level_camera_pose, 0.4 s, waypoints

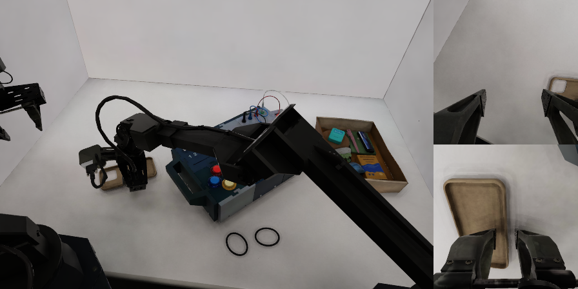R -226 571 415, -26 96 8, 32 16 -94, 24. L -433 406 431, -7 99 15, 89 -1 45, 59. Camera 586, 0 72 69, 100 0 0
R443643354474596508532516406024 L392601358493599515589499545059

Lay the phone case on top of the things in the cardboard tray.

R443643354474596508531516406000
